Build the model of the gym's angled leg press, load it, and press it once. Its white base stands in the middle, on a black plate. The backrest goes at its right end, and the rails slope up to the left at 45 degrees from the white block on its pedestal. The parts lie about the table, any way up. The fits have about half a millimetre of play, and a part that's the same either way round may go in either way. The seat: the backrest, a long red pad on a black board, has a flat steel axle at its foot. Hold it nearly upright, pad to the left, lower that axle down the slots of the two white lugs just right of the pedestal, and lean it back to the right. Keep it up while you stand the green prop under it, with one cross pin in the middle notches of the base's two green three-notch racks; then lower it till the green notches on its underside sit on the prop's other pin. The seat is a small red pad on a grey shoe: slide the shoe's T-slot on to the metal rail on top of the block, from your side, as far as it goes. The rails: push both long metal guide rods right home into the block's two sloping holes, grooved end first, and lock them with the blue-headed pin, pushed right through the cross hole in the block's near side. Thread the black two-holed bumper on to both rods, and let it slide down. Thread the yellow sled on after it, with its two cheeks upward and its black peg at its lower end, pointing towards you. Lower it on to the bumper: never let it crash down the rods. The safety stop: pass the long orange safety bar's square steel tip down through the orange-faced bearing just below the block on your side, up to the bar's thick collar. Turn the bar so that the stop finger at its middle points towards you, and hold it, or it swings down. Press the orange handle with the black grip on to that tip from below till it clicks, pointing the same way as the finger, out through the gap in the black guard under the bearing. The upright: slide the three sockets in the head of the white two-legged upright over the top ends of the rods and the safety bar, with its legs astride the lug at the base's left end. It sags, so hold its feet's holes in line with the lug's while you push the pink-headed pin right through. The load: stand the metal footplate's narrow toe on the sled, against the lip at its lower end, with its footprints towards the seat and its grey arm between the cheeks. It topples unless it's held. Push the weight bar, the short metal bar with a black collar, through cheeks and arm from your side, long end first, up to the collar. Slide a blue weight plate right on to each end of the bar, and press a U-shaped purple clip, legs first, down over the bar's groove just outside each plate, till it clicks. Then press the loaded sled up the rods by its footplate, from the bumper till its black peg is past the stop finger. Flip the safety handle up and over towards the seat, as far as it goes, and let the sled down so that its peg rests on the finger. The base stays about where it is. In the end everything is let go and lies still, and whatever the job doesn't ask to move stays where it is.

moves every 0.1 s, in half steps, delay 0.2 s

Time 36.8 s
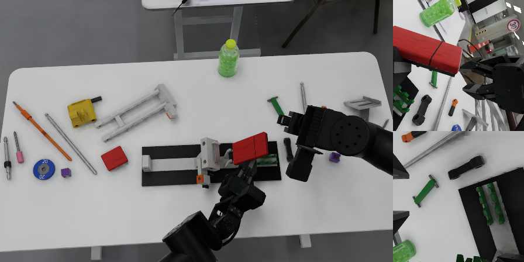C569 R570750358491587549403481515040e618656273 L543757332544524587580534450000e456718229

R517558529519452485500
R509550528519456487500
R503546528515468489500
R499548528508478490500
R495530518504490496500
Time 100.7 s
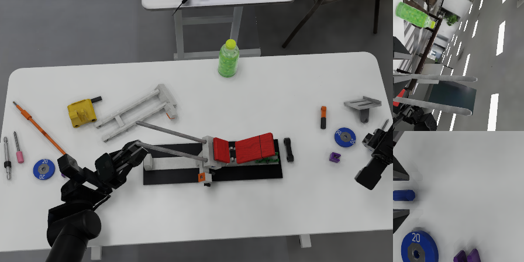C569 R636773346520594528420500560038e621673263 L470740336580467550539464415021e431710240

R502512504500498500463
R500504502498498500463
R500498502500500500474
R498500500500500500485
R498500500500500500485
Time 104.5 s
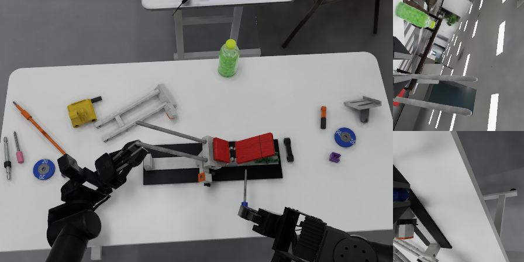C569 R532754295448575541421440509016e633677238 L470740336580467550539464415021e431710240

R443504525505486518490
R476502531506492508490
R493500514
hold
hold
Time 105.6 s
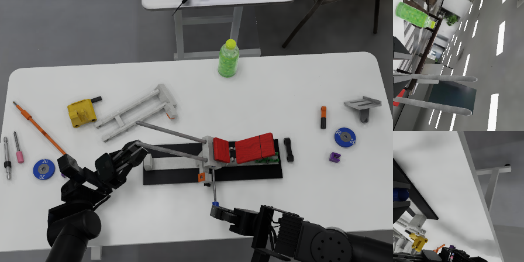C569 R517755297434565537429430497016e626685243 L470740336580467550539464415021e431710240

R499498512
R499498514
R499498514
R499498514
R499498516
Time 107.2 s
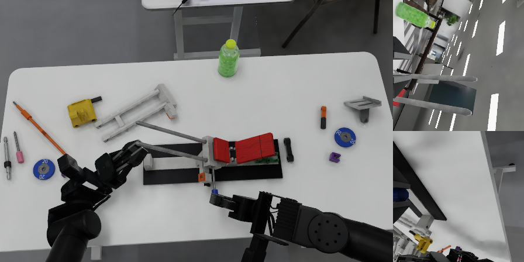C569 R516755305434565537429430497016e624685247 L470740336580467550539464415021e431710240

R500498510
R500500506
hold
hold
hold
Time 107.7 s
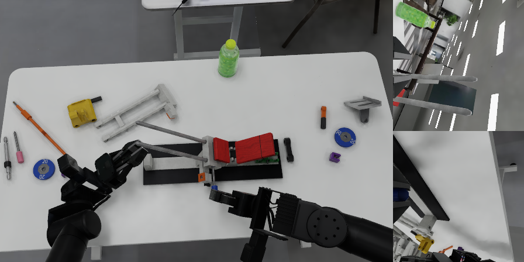C569 R516755308434565537429430497016e623686248 L470740336580467550539464415021e431710240

R500498508
R499498514
R499500516
R501500516
R501498516
R501498516
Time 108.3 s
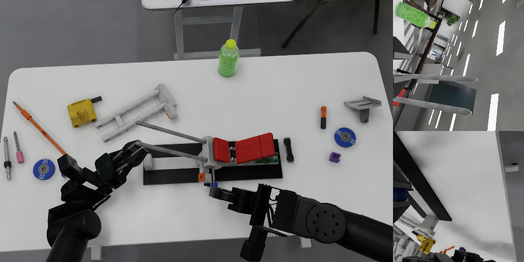C569 R516755310434565537429430497016e622686249 L470740336580467550539464415021e431710240

R499500512
R500500506
hold
hold
hold
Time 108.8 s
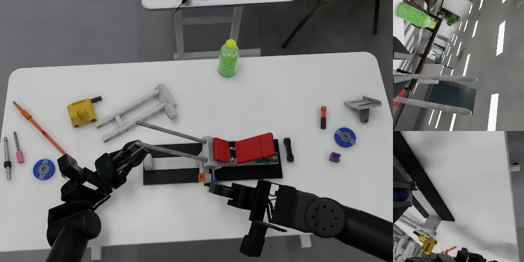C569 R516755312434565537429430497016e621686251 L470740336580467550539464415021e431710240

R500500508
R499498514
R501498516
R501500516
R499500518
R499498518
R502498510
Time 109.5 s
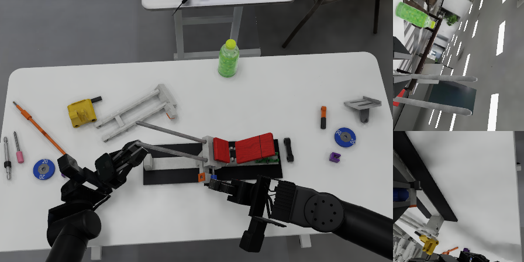C569 R516755315434565537429429497016e621686252 L470740336580467550539464415021e431710240

R502500504
R500500504
R500500502
R502498502
R502498500
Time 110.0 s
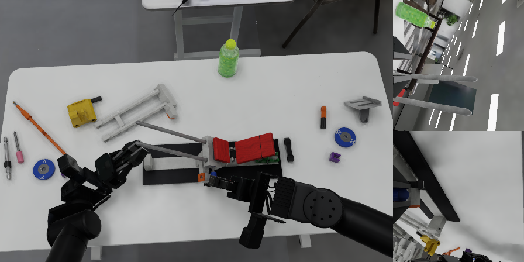C569 R516755317434565537429429497016e620686253 L470740336580467550539464415021e431710240

hold
R500500508
R499500514
R501498518
R501498518
R499500520
R499500522
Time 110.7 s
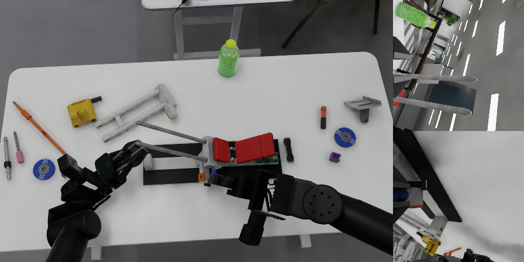C569 R516755319434565537429430497016e619686254 L470740336580467550539464415021e431710240

R501498514
R502498506
R502498506
R502498506
R502498506
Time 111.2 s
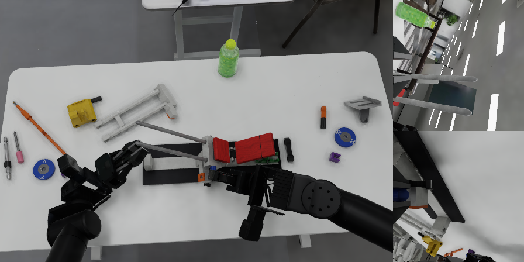C569 R516755321434565537429430497016e618686255 L470740336580467550539464415021e431710240

R500498506
R500498506
R502498506
R502498506
R500498506
R500498506
R502498506
R502498506
R500498506
R500500504500500500514
R500500502500500500512
R500498500500500500510
R498504490
R498504490
R498504490
R498504490
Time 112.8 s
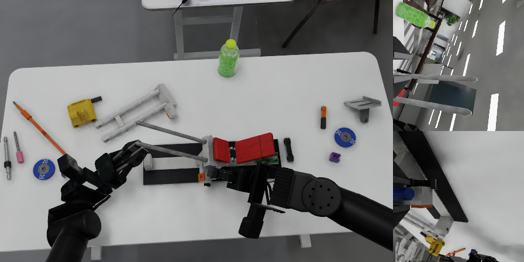C569 R516754323434565538429429497027e618686256 L470740336580467550539464415021e431710240

R498504492
R498504494
R500504496
hold
hold
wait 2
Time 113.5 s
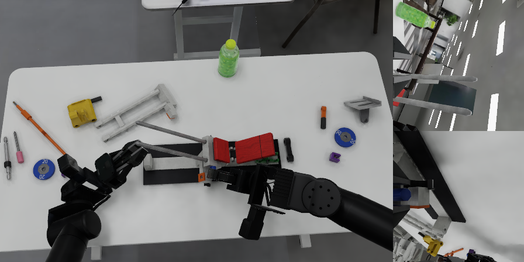C569 R516754321434565537429430497027e618686256 L470740336580467550539464415021e431710240

R510490494
R519480489
R535464482
R543452478
R559454475507502486500
R567458471513504473500
R579486482520504461500
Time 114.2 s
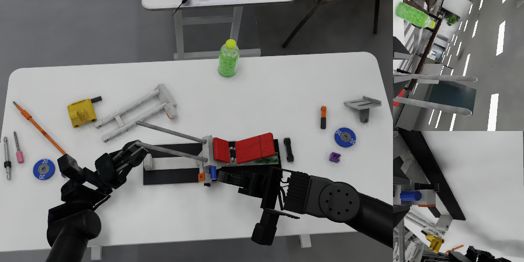C569 R522749318434566536429430498027e624681252 L470740336580467550539464415021e431710240

R588514494522504451500
R603542517520504449500
R611554533520504451500
R617558558518506455500
R609556569516506461500
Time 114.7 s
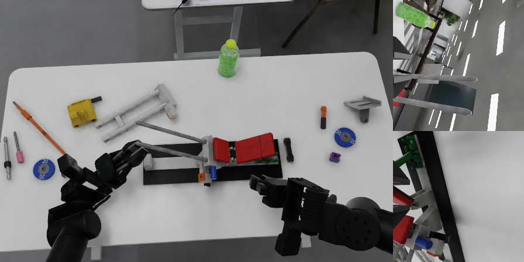C569 R547750317466578552407465491027e632673245 L470740336580467550539464415021e431710240

R592548579514504469500e483524513
R576544576511502475500e479528517
R553538569509504484500
R533538560504502490500
R512522537
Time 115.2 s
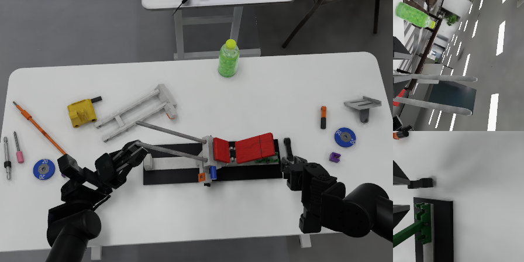C569 R571763334491578562400496492027e629677247 L470740336580467550539464415021e431710240

R503506514
R498498504
R498498502
R498498502
R498498502
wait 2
R497518516502500498500
R494536532
R495538530
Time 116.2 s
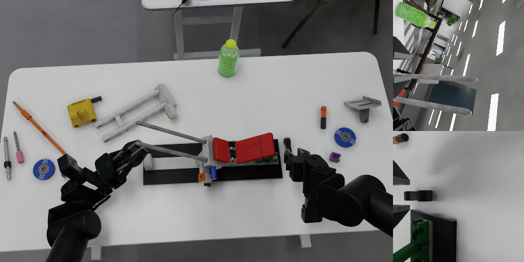C569 R574768341494577564400499492027e626680251 L470740336580467550539464415021e431710240

R499528526
R501520520
R501518516
R502510508500502500474
R502504504500502500474
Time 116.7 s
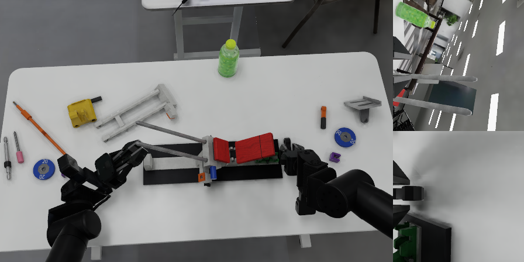C569 R573775346495577564400500492027e620684255 L470740336580467550539464415021e431710240

R502500502500502500483
R502500500500502500486
R502500500500500500486
R502500500500500500486
R502490498
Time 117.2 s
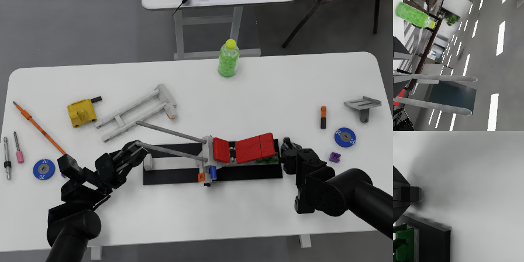C569 R573776347495577564400500493015e619685255 L470740336580467550539464415021e431710240

R502480496
R500452492
R500430490
R500450496
R500480502
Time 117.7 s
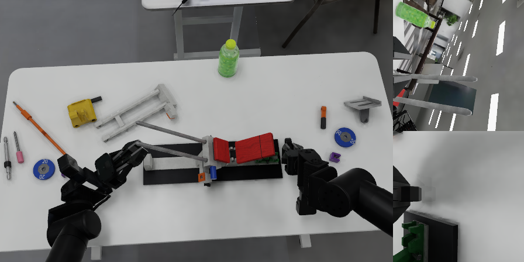C569 R573772346496577564400500493015e621683254 L470740336580467550539464415021e431710240

hold
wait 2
R502460500500500506490 L496480504494488506500
R504422500500500510490 L490460506489474512500
R486390505501502516490 L472472499485466519509
R462384502501502520490 L462498500481460523509
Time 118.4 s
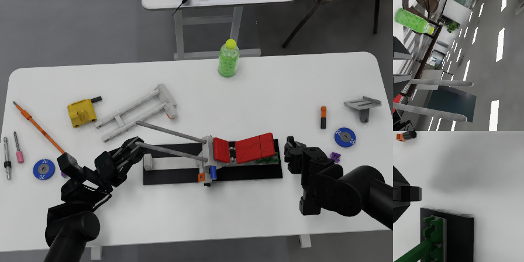C569 R573765344494577563400498493015e625679253 L470739338578469554543463418021e428710238

R428388501501500522490 L439520511479454525516
R410394498501500522490 L427532519477450525512
R388406495501498522490 L415548526477448527518
R380414496503500520490 L410552530477448527513
R370424496501500520490 L406560536477446527518
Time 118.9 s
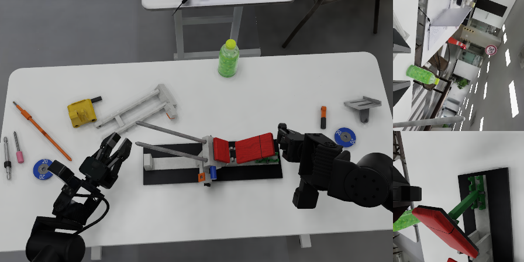C569 R559736343481576562402480495015e628672253 L455740343550498587581465453039e412706221

R366430494501498520490e446542539 L404558539479446529512e520512509
R364438493501498520490e436548541 L410558544479448527514
R362446489499500520490 L412556548479446525509
R358452489499500520490 L430546549481452523506
R358452489499500520487 L448534548483458519500
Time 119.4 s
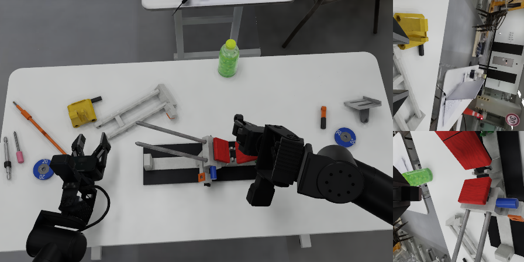C569 R528720342470572563407464495015e617679262 L432757352501525597599483504062e415707223

R360460489499500520487 L464526550487468515500
R358462489499500520487 L471520555491478512500
R358468489499500520490 L484510535496488506500
R358472489499500520490 L493500516
R374482490497500522490
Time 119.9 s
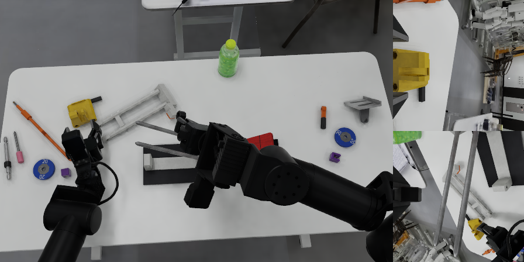C569 R496710340459567562413450497014e597687272 L420765362470534589595499532065e425710236

R386488491497500522490
R430514493499500520490
R464534492499500520490
R494534498495502512490
R500518498
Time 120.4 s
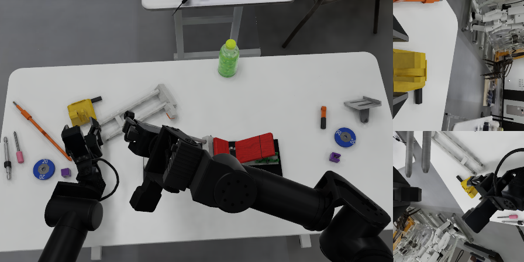C569 R467706338446557562426433496014e576693274 L420765364468534588594500534065e426709238

hold
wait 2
R508504502504502500490
R512508503508504498490
R510512498506504498490
R506512494
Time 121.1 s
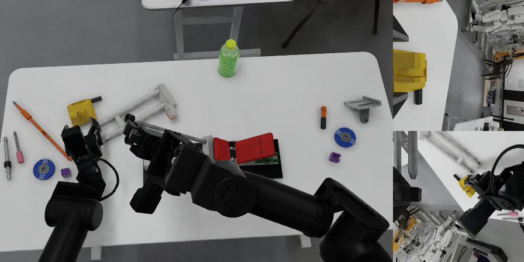C569 R467709338445555563428431497014e577695272 L420765364468534588594500534065e426709238

R508510496
R512512501e516492505
R510512500e518490507
R508508500
R504506498
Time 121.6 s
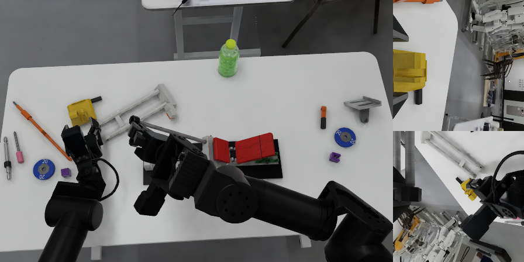C569 R469712338446553565428430497014e579696271 L420765364468534588594500534065e426709238

R502506498
R502506498
R502504500
R502504500
R502504500
R502504500
R502504500
R502504500
R502504500
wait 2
R508510500
R512512501
R512512499
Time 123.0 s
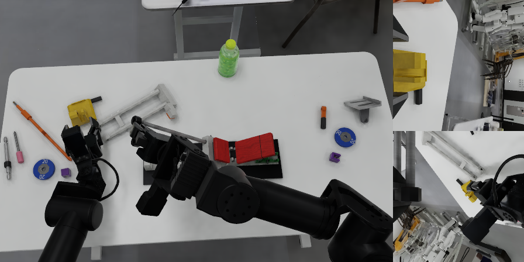C569 R470712338446554565428431497014e581695271 L420765364468534588594500534065e426709238

R508510498
R508508498
R510510498
R506506498
R504506498
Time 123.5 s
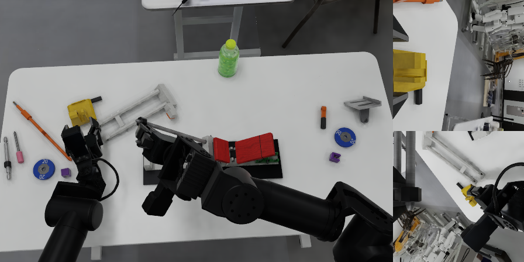C569 R473715338446554565428431497014e583696270 L420765364468534588594500534065e426709238

R504506498
R502504498
hold
hold
hold
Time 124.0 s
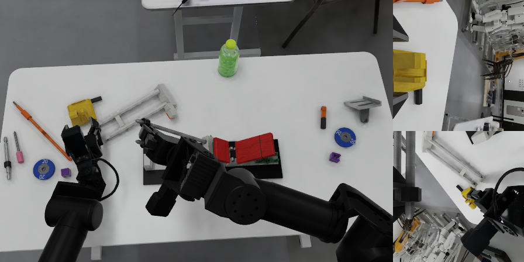C569 R475717338446554565428431497014e584696269 L420765364468534588594500534065e426709238

R498500498500500500514
R500500500500500500512
R498498500500500500510
R498494500
R496492500
R496492500
R496492500
